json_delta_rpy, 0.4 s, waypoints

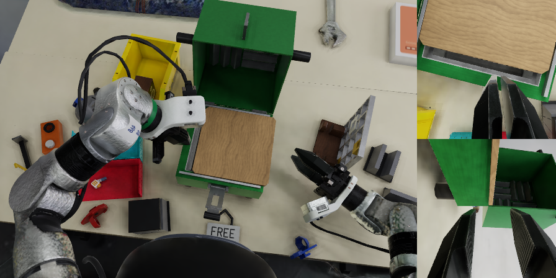R 322 -156 85, 57 82 -1, 1 0 100, 27. L 319 63 120, 8 -50 -86, -99 -17 1, 0. Camera 81 -3 683, 40 4 -92, 11 -99 0

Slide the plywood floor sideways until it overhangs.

{"right": {"position": {"x": 0.0, "y": 0.2, "z": -0.1}, "grip": 0.32}, "left": {"position": {"x": -0.8, "y": -1.6, "z": -22.0}, "rotation": {"roll": 0.0, "pitch": 0.0, "yaw": 0.1}}}
